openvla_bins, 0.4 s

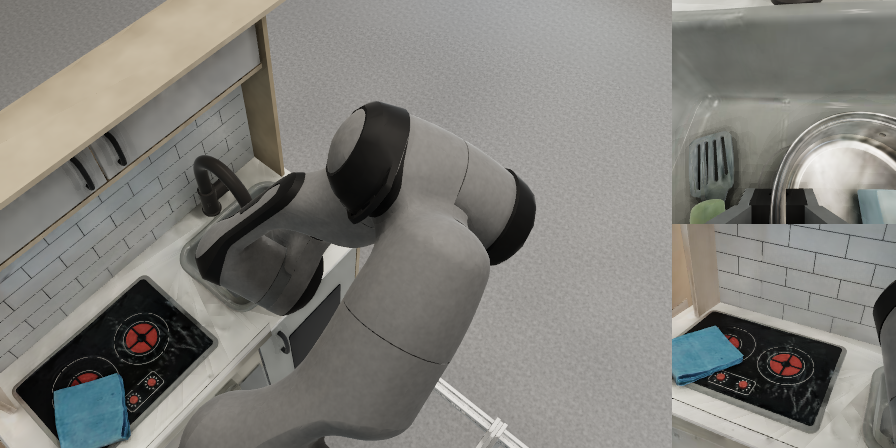R -143 64 1159, -42 25 87, 60 -64 47, 7. Camera 1052, 0 -52 -86

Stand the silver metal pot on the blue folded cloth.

129 121 114 143 137 122 0
